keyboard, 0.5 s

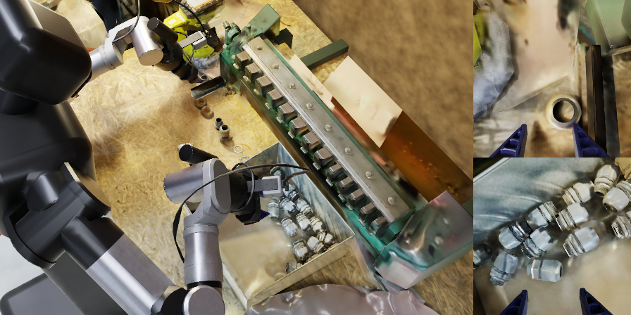R 71 1151 572, 58 78 23, 9 22 -97, 41. L -121 1252 1063, 47 83 30, 53 1 -85, 38. Camera 1281, 0 85 52, 100 0 0

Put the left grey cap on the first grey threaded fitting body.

R> d18 f32 s55 k10 e9 j2 L> a7 w6 q10 x1
